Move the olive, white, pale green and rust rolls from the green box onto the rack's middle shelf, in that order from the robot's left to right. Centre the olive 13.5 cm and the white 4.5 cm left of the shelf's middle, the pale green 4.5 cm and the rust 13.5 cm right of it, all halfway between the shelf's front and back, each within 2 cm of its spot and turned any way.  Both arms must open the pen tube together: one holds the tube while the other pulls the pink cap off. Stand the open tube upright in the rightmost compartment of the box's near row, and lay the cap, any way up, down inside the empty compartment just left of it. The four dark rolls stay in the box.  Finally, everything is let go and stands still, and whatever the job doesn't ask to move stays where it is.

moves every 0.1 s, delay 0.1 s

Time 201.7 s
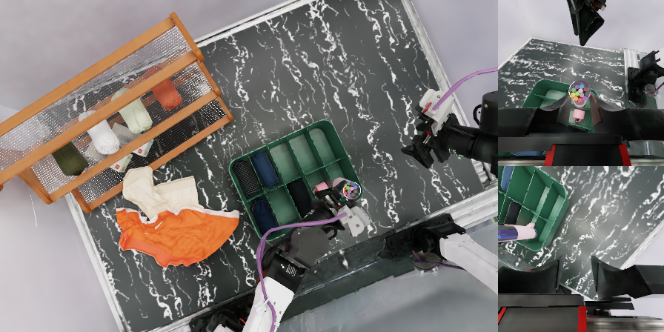C588 R593677273450580534557501582056 L561680243578519560561503421038

L503480510507497495490
L502482509506498496490
L502485506505498497490
L501491502503499498490
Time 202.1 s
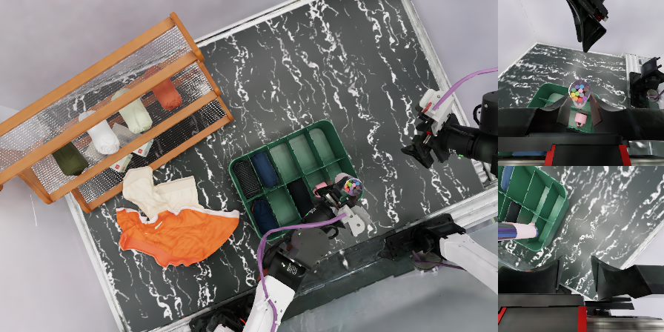C588 R593677273450580534557501582056 L562676246577513563563505422038

L501497500
hold
L500503499
L499503499
